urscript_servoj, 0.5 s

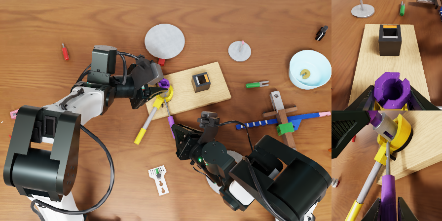R joints 46 113 17 75 5 51, 283 8 46, 72 59 -36, 20 -68 -71, 14. L joints -10 112 57 3 52 42, 392 51 85, 25 -84 -48, -96 -29 1, 29. Camera 35 35 898, 33 1 -94, 1 -100 0
servoj([0.8047, 1.9720, 0.2930, 1.3124, 0.0799, 0.8897]) # right
rq_move(218) # right
servoj([-0.1795, 1.9466, 0.9949, 0.0513, 0.9152, 0.7321]) # left
rq_move(176) # left

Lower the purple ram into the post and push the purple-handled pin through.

servoj([0.7763, 1.9119, 0.2947, 1.2341, 0.0483, 0.8705]) # right
rq_move(255) # right
rq_move(255) # left
